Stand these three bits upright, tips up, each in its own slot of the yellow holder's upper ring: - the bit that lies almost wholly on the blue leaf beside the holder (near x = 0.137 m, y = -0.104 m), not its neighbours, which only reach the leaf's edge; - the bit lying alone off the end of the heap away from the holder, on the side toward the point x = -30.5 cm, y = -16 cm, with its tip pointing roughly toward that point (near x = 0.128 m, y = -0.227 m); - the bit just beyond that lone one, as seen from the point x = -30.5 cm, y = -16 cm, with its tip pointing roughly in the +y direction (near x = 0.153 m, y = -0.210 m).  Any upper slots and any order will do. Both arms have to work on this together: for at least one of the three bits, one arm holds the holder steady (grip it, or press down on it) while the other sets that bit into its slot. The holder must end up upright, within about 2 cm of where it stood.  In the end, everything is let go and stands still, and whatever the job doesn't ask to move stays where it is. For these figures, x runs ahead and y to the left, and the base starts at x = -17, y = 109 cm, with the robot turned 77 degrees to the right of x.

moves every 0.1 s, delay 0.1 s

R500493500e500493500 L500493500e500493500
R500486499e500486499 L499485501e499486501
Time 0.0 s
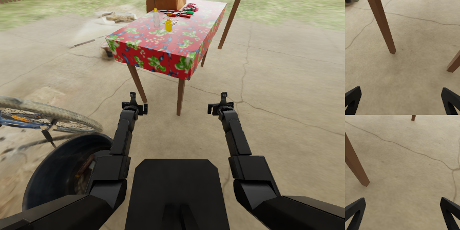C559 R574631348507555583599487500099e580605231 L442630348493555583599513499099e435606231

R501479499e500479499 L499478501e499479501
R500474499e500473499 L499473501e499473501
R501470499e500469499 L499468501e499469501
R501466499e500465499 L499465500e499465501
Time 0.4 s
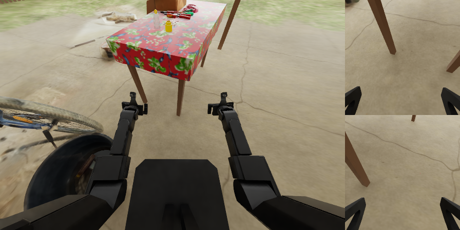C559 R574631348507555583599487500099e580606231 L442631348493556583599513499099e435606231

R501462499e500461499 L499461501e499461500
R499459500e499457499 L500457502e500457500
R500458500e499453499 L499457502e500453500
R502459500e499449499 L498457501e500449500
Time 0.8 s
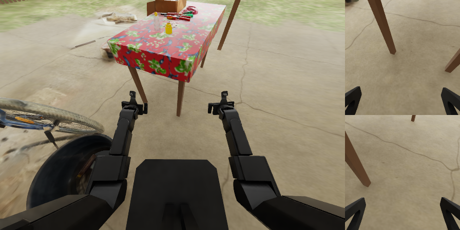C559 R574629348508556582599488499099e581606231 L443628348494556582599513499099e434606231

R502458501e499446499 L498456501e501445499
R501458501e498442499 L498456502e502442499
R500457501e496438499 L498456502e503438499
R500456502e495435499 L498456502e504434499
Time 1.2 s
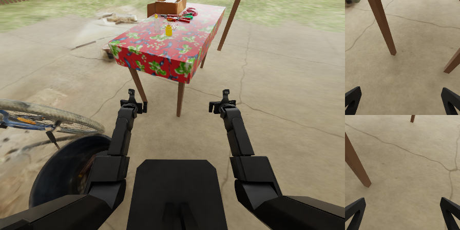C559 R574625348508557582599488499099e582605231 L443625347494557582599513499099e434606231

R501463502e494438499 L498462503e505437499
R501470503e493441499 L498469503e506441499
R501469501e493437498 L498467503e507437499
R501471501e493440498 L498471502e506440499
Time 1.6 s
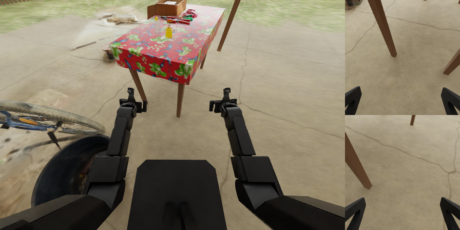C559 R574623348508556583599488499099e582605231 L442623347494556583599513499099e433606231

R501467501e492436498 L498467502e507436499
R501471501e492439498 L498470502e506439499
R501467501e493435498 L498465503e506435499
R502470501e493438498 L498469502e506438499
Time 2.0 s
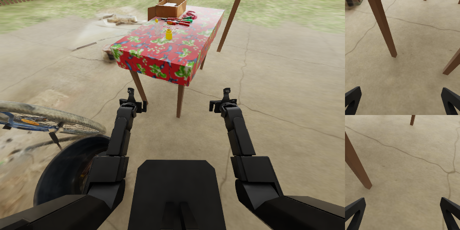C559 R574623348508556582599488499099e582605231 L443623347494556582599513499099e433606231

R501472502e492441498 L498471503e507441499
R501469501e492438498 L498467503e507437499
R501471501e492441498 L497471502e507440499
R502467501e492437498 L498467502e507436499
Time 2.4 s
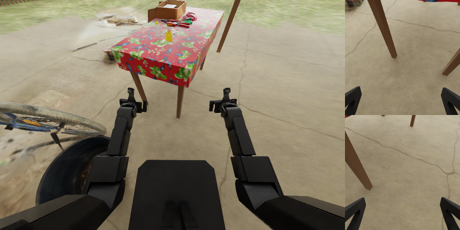C559 R574623348507556583599488499099e582605231 L443623347494556583599513499099e433606231

R502471501e492439498 L497470502e507439499
R502467501e492436498 L498465503e507435499
R502470501e492439498 L497469502e507438499
R502473502e492442498 L498471503e507441499
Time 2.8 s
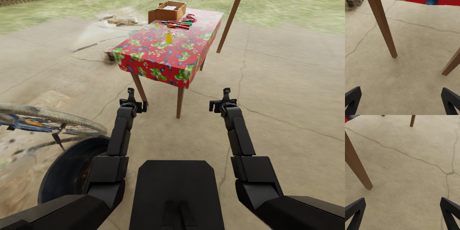C559 R574623348508556582599488499099e582605231 L443623347494557582599513499099e433606231

R502469501e492438498 L498467503e507437499
R501471501e492441498 L497471502e507440499
R502467501e492437498 L498467502e507436499
R502471501e492440498 L497470502e507439499
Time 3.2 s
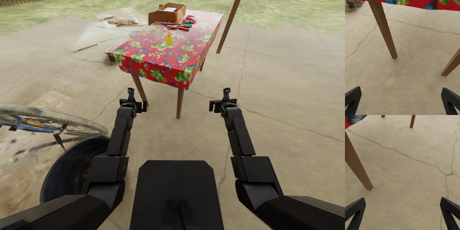C559 R574623348507556583599488499099e582605231 L443623347494556583599513499099e433606231

R502467501e492436498 L498466503e507435499
R502470501e492439498 L498469502e507438499
R502473502e492442498 L498471503e507441499
R502469501e492438498 L498468503e507437499
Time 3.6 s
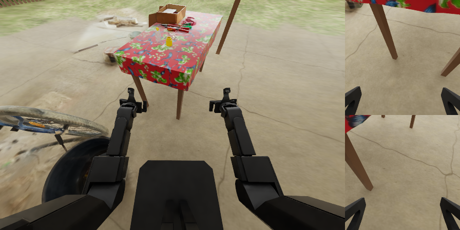C559 R574623348507555583599488499099e582605231 L443623347494556583599513499099e433606231

R501472501e492441498 L498471502e507440499
R502467501e492437498 L498467502e507436499
R502471501e492440498 L498470502e507439499
R502467502e492436498 L498466503e507435499
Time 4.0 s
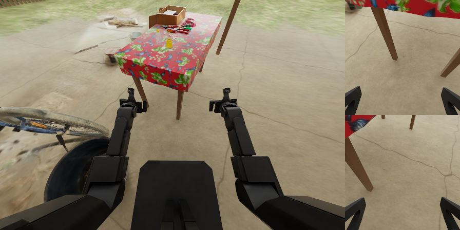C559 R574623348507556583599488499099e582605231 L443623347494556583599513499099e433606231

R502470501e492439498 L498469502e507438499
R502473502e492442498 L498471503e507441499
R502469501e492438498 L498467503e507437499
R501471501e492440498 L498471502e507440499
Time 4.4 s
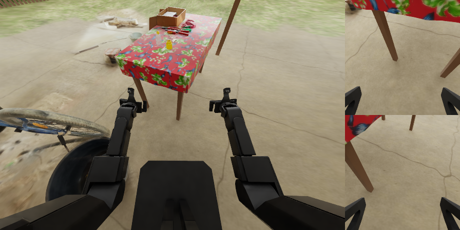C559 R574623348507555583599488499099e582605231 L443623347494556583599513499099e433606231

R502467501e492436498 L498467502e507436499
R502471501e492440498 L498470502e507439499
R502467501e492436498 L497465503e507435499
R502470501e492439498 L498469502e507438499
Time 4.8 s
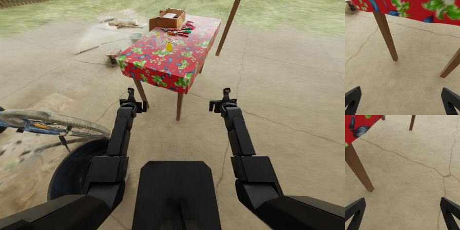C559 R574623348507556582599488499099e582605231 L443623347494556582599513499099e433606231

R502473502e492442498 L498471503e507441499
R502469501e492438498 L498467503e507437499
R502472501e492441498 L498471502e507440499
R502468501e492437498 L497467502e507436499
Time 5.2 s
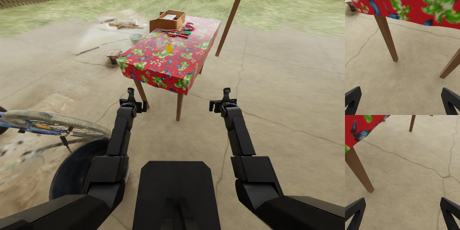C559 R574623348507556583599488499099e582605231 L443623347494556583599513499099e433606231

R502471501e492439498 L498470502e507439499
R501471501e492440498 L498469503e507439499
R502474501e492442498 L498473502e507442499
R502476501e492446498 L498476502e507445499
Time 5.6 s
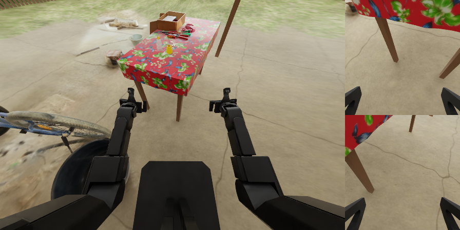C559 R574623348507555583599488499099e582605231 L443623347494556583599513499099e433606231

R502480501e492448498 L497479502e507448499
R501482500e492451498 L497483501e507451499
R501482499e493454498 L497484500e506454499
R501482499e493457498 L497484500e506457499
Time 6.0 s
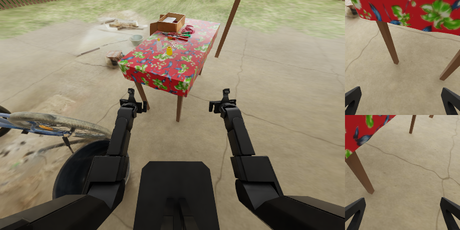C559 R574625348507555583599487500099e582605231 L442624348494555583599513499099e433606231

R501483499e493460498 L498484500e506460499
R500484499e493463498 L498483500e506463499
R498484499e493466498 L499483500e505466499
R498484499e495469499 L500483500e504468499
